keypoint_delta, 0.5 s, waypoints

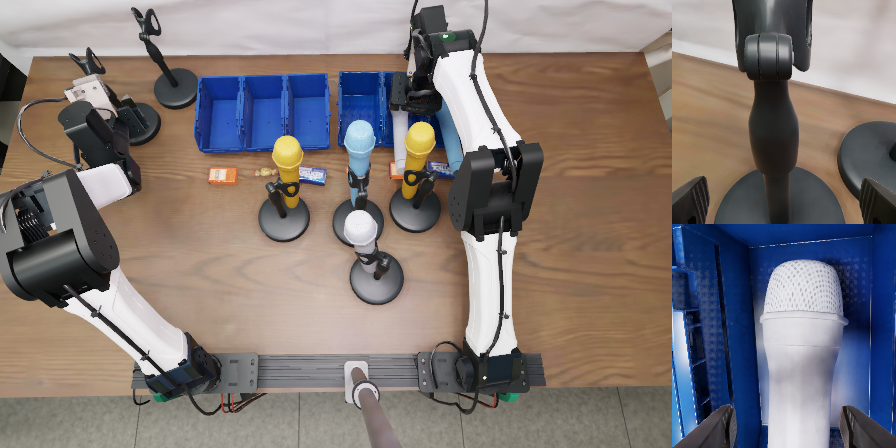R 142 708 492, -15 96 25, 98 17 -5, 48. L -475 663 470, -36 33 87, 92 0 38, 66. Camera 791, -1 95 30, 100 1 0

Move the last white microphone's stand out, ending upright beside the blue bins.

R576412393438469503480480576 L605407410574468498571474553
